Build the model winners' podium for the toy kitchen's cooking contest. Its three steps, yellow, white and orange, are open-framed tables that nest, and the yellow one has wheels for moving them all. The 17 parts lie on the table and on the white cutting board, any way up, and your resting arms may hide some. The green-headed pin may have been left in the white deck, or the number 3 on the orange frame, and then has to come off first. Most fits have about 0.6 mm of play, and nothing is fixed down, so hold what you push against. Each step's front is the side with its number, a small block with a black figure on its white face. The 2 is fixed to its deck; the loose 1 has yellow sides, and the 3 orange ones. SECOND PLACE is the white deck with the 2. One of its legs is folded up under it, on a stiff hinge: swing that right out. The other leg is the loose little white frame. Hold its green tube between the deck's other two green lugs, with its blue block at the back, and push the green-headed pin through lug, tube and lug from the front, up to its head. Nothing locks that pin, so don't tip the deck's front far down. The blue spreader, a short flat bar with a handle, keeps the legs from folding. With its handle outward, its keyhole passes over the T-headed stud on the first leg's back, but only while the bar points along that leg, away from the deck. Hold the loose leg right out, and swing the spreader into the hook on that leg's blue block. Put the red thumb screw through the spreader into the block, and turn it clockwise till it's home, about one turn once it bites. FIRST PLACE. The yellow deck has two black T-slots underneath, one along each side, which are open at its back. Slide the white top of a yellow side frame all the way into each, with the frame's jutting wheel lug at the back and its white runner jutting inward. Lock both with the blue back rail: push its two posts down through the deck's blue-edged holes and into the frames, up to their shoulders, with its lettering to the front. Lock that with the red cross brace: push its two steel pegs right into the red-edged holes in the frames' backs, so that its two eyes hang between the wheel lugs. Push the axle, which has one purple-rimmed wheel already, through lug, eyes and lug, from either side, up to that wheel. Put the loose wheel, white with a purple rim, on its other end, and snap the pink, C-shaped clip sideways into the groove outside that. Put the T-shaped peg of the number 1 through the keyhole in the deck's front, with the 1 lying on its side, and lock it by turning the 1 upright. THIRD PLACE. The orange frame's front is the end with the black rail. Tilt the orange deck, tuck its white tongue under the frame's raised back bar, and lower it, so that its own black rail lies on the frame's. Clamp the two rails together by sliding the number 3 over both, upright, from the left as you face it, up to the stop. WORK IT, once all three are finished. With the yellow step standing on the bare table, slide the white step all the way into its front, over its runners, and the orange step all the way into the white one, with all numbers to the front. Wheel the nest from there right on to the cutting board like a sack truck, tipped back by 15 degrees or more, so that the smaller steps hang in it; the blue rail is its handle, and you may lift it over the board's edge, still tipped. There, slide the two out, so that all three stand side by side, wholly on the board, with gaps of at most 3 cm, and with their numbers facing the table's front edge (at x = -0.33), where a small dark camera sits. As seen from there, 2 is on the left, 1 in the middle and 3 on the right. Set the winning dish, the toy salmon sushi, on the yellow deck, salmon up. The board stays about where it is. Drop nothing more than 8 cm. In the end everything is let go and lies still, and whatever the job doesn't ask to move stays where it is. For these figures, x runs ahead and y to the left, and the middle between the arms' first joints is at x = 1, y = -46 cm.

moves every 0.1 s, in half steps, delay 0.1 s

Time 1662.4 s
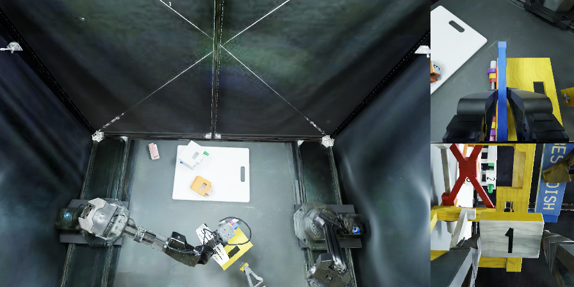C565 R533785257438505578494400501042 L515772284550578537439501579010

R494494508
R496492505
R497492503500498503490 L501496498
R497494503 L501492498
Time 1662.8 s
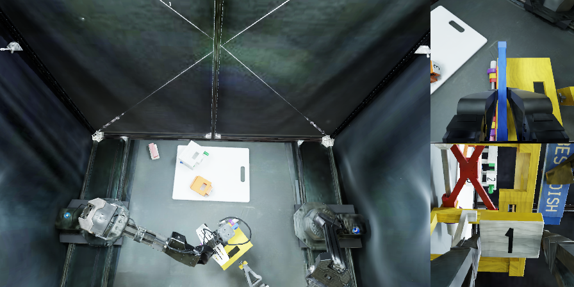C565 R533786258438505578493400501042 L515772284550578537439501579010

R499494502 L503492497
R499494502 L504492498
R497492500 L504494498
R499494502 L504494498
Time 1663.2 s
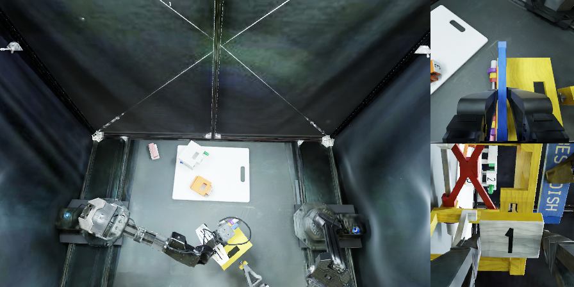C565 R532786258438505578493400501042 L514772284549578538439501579010

R499494502 L504494498
R499494502 L504494498
R499494502 L504496498
R497494500 L504494498
R497494500 L504496498
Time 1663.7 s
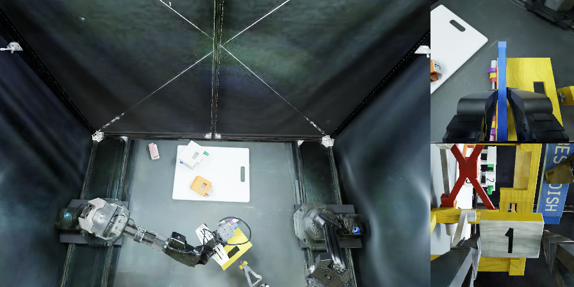C565 R532786259438504578494400500042 L514772284549579538438501579010

R499494502 L504494498
R500496500 L504496498
R500496500 L504496501
L504494498
L503496500
R499496502 L504494501
L503496500
L503496500
L503496500
L506494499
L503496500
L504496498
L504494498
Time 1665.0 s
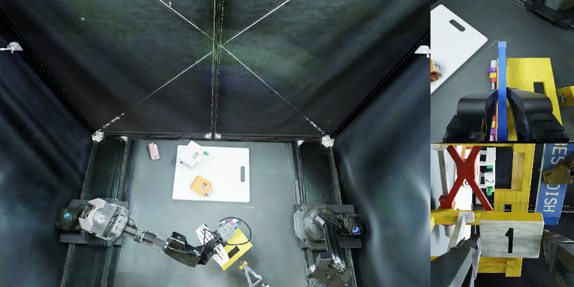C565 R532785258437504578495400501042 L514772284549579538438501579010

L503496500
L503494500
R497502503500506500490 L503494500
R496502505500510500490 L503494500
R494504508497516500490 L503496500
R491508508497518497490 L503494500
R491510508497516497490 L503494500
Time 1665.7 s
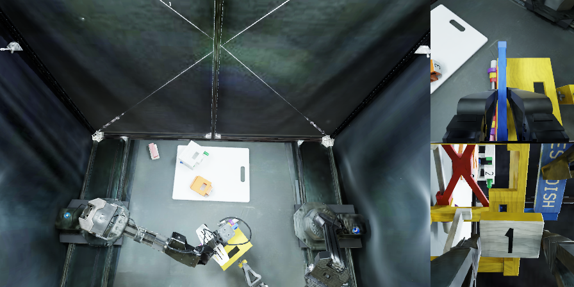C565 R532784260442504582496400503042 L514772284549579538438501579010

R493508505498512496490 L503494500
R497508500500506497490 L503496500
R500510497 L503494500
R501508496 L503494500
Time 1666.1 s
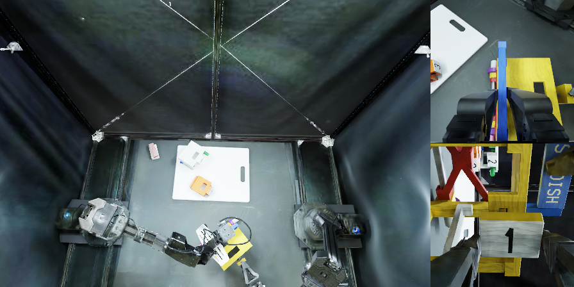C565 R531784261448506585496400505042 L514772284549579538438501579010

R502506494 L503494500
R502508494 L503494500
R501506493 L503496500
R499508494 L503496500
R499508494 L503496500
R501506493
R499508494
R501508493 L502496501
R499506494 L503496500
R501506493
R501508493 L503496500
R501508493
R499508494
R499506494
R499508494
R499506494
R499508494
R498506496
R499506494
R499506494
R501506496
R500506497
R500506497
R499506494
R500506497
R501504496
R500504497
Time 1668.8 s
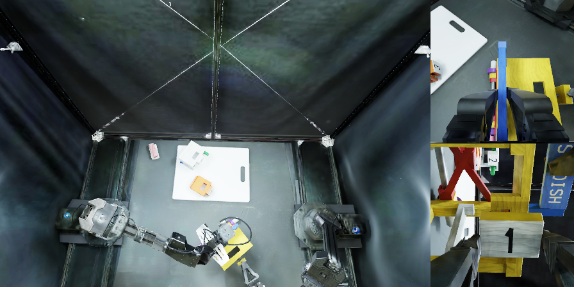C565 R531785261448506585496400504042 L515772284550578538439501579010

R500504497
R499504494
R500502497
hold
R500504497
R501508493 L497506503
R502512488500498500490 L497512507499500502491
R500510490 L495514509
R500508490 L494514511
R500504490 L494512511
R500504490 L492512509
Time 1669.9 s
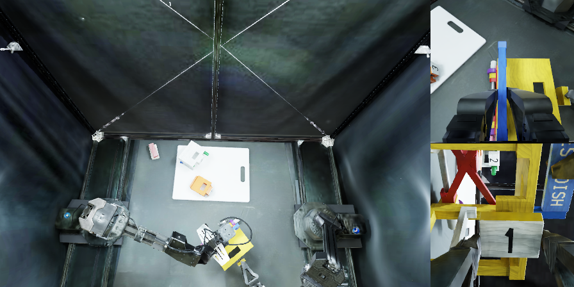C565 R531786261448506585495400504042 L515772284550578537439502579010

R499502494 L493510505
R500498497499500502490 L494506501
L493506502
L494506501
L496506499
L496504499
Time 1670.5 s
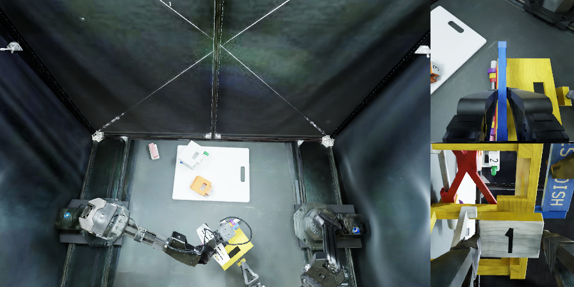C565 R531786261448506585495400504042 L515772284550578537439502579010

L496506499
L496506499
L497504500
L496504499
L496504499
L497504500
L497506500
L496504499
L496504499
L496504499
R500500503500498497490 L496506499
R503498505503498497490 L497506500
R503498505 L497506500
R502498507 L496506502
R498500509 L497506500
R497498510 L496504499
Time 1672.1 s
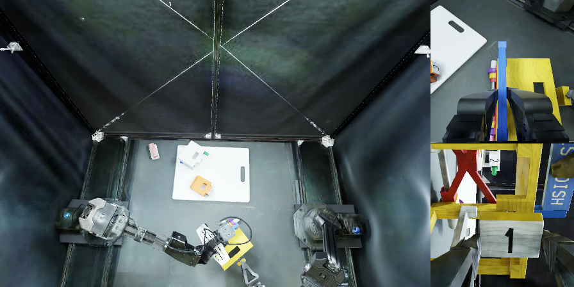C565 R531786261448506585495400504042 L515772284550578537439502579010

R494496513 L496506499
R493498515 L496506502
R493498515 L497504500
R492500519 L496506499
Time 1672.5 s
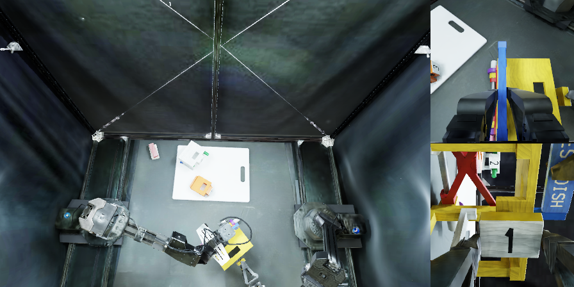C565 R530785261447506584495400504042 L515772284550578537439501579010

R492498519 L496504499
R491498521 L497504500
R492500522 L497504500
R492500519 L497506500
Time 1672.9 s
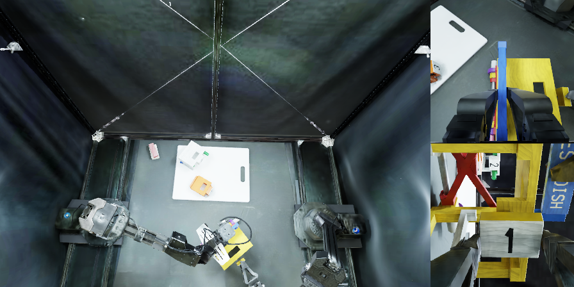C565 R530785261446506584495400504042 L515772284549578537439501579010

R492500517 L497506497
R491500514 L498506499
R491500514 L497506500
R491500514 L497506500
R491500514 L497506497
R491500514 L497504500
R491500514 L498506499
R491500514 L497508500
R491500514 L497506500
R491500514 L497506497
R491500514 L498504499
R492500517 L497506500
R491500514 L498506499
R493500515 L498504499
R493500515 L497506500
R493500512 L497504500
R494500511498504499490 L498504499
R495500509 L498504499
R499502502 L498504499
R504504495503500497490 L498506499
R504504495 L498506499
R507504495 L497506500
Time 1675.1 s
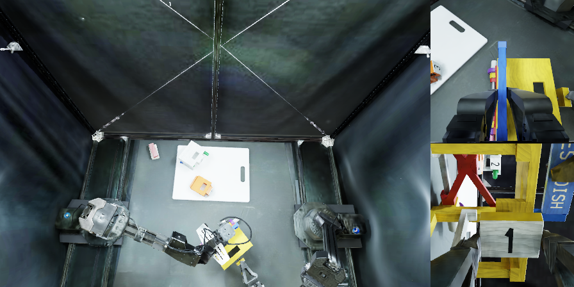C565 R530785261447507584495400505042 L515772284549578537439501579010

R507500501 L498504499
R509500505 L498506499
R505498509 L497506497
R500498513503502500490 L497506497
R500498510 L496506499
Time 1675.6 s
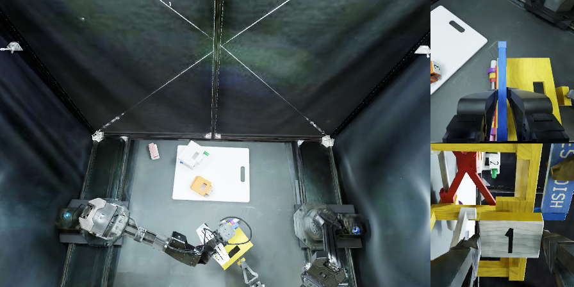C565 R530785262447507584494400504042 L515772284550578537439501579010

R499498507 L497504500
R499498504 L497506500
R499500502499502502490 L497506500
L497504497
L497504500
R499500504 L497506500
R499500504 L497504500
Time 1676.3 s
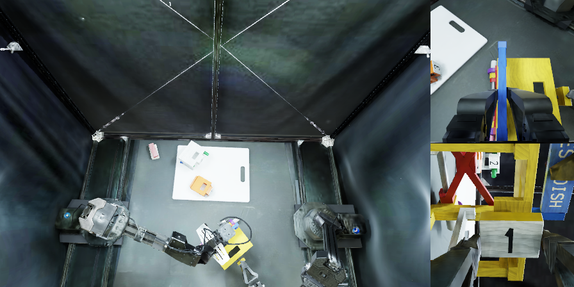C565 R530785262447506585495400505042 L515772284550578537439501579010

L497506500
hold
L497504500
R499502504 L498504499
R499502504 L497504500
L497504500
L497504500
L497506500
L497504500
L497506500
L498506499
L497506500
L497506500
L498506499
R504506501503498497490 L498506499
R510508498505498494490 L498504499
R510508498505498497490 L498504499
R513508497505498497490 L498504499
R511506496
R511504493
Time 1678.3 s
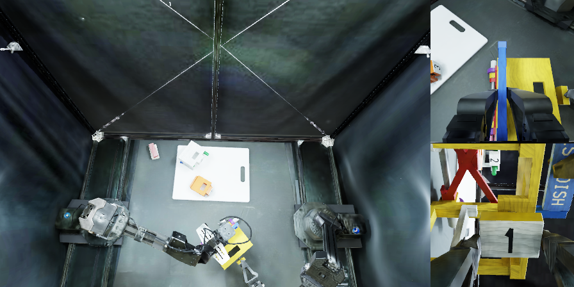C565 R531786262448506585494400504042 L515772284549579537438501579010

R509504495
R508504493
R505498494500496500490 L498506499
R501494493499498502490 L498504499
R502494494
R503494493
R502496494
R502496494
R503496493
R503494493
R503494493
R501494493
R503496493
R503496493
R502496494
R503496493
R502496494
R503496493
R506494492500494500490
R510492490500492500490
R507492495500494500490
R502494501
R501496498
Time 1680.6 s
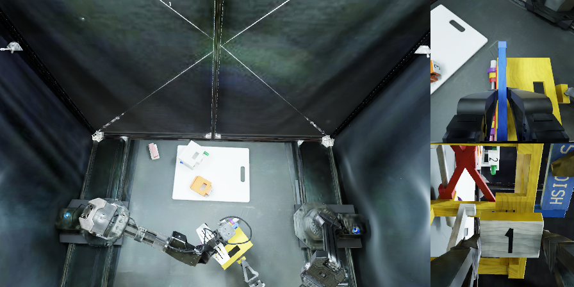C565 R531785263448506585494400504042 L515772284549579537438501579010

R503494497
R503494497
R501496498
R500496500
hold
R500496500
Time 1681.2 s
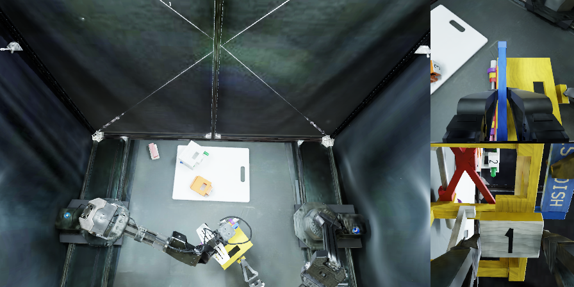C565 R531785263447506585494400504042 L515772284549579537438501579010

R503496500
R503496500
R503496497
R502498494
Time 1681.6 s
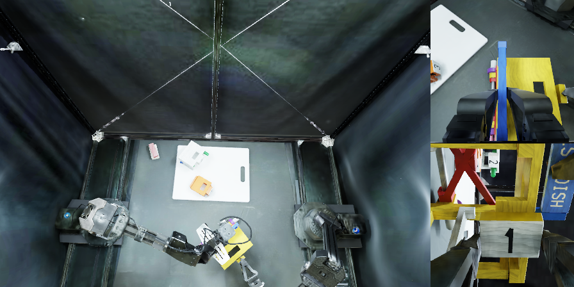C565 R530785264447506585495400504042 L515772284549579537438501579010

R500500490
R500500490
R502500491
R502500491
R502500491
R502500491
R502500491
R502500491
R502500491
R501500493
R501500493
R501500493
R501500493
R503500493
R502500494
R501500496
R499500494500500500490
R497498497
R497500503501498498490
R498504509504498495490
R498500509503498497490
R495496509501498498490
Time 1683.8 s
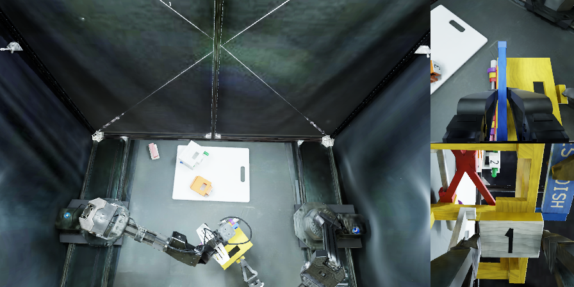C565 R530786263447507585494400504042 L515772284549579537439501579010

R495494509
R497494507
R497498503
R496500499499498502490
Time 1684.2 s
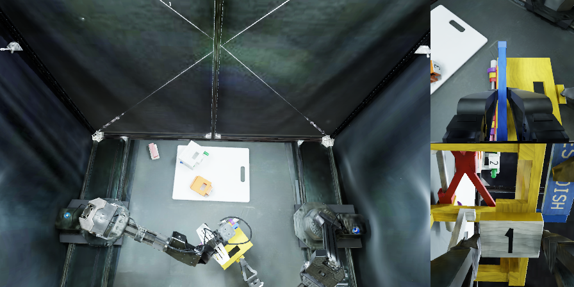C565 R530786264447506585494400504042 L515772284549579537439501579010

R496498499
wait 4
R493496499
R492490501497500503490
R493492505
R496494512500500500490
R497496510
R498496509
R496498505
R496500502
